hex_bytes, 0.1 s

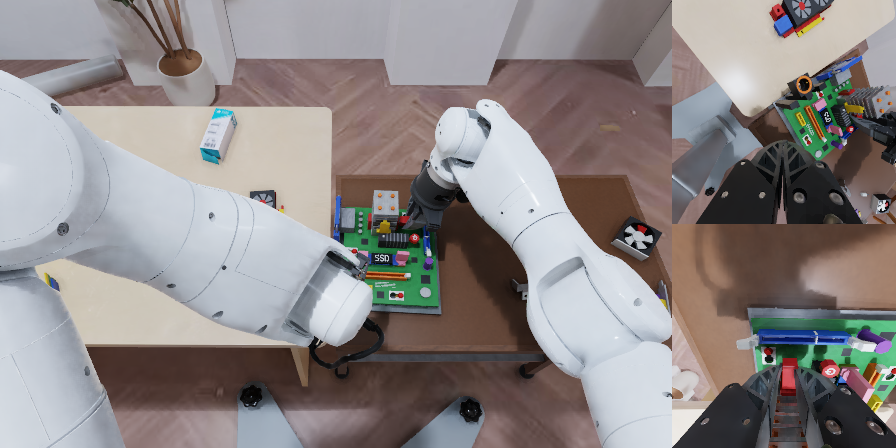R 145 759 466, -24 97 1, -4 0 -100, 16. L 17 677 259, 14 94 32, 53 -35 78, 0. Camera 814, 0 86 51, 100 0 0

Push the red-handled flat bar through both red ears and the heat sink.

7F58007F38077FB7FAA38800800800800800800FFF
